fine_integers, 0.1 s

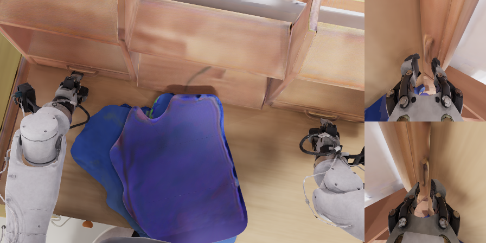R 489 -330 50, 75 -1 -66, -66 0 -75, 26. L 494 308 49, 75 -1 -66, 66 -1 75, 28. Camera 215 -17 1165, 19 4 -98, 18 -98 0
48919,-32995,4952,-17169,17245,-7854,2649,49401,30825,4856,17257,17068,7735,2791

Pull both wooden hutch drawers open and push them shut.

49986,-32956,4104,-17170,17230,-7856,2622,50404,30874,3965,17250,17059,7730,2750
